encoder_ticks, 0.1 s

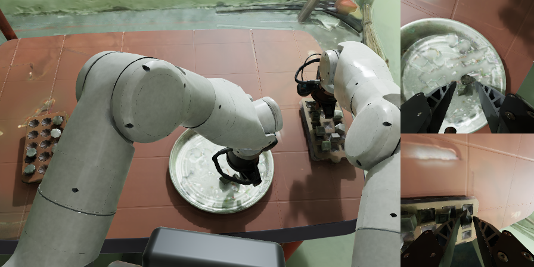R joints -170 80 103 -39 65 -7 42, 639 -259 59, 30 -2 -95, 94 19 29, 26. L joints 152 103 -122 -83 -141 41 -2, 386 -43 47, 0 0 -100, -85 -53 0, 39. Camera 5 2 856, 51 7 -85, 14 -99 0
115,2961,3214,1605,2784,1971,2526,26,3772,3226,661,1100,446,2519,2026,39

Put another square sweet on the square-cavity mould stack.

113,2963,3215,1610,2785,1971,2529,40,3812,3237,672,1124,442,2507,2040,39
